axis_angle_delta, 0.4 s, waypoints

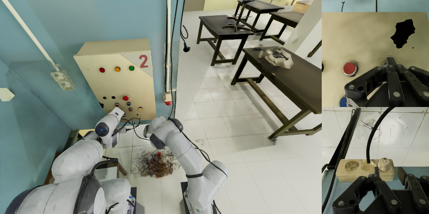R 674 -32 694, 51 0 -86, -1 100 -1, 43. L 511 254 1149, 80 1 -60, 0 100 1, 1. Camera -123 -33 1890, 67 -3 -75, -8 -100 -3

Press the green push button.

right position: 0.0 0.0 0.0; rotation: 0.62 0.08 -0.78 0.1; gripper: 4.3
left position: 1.0 0.0 0.0; rotation: -0.82 -0.51 0.27 0.6; gripper: 0.0
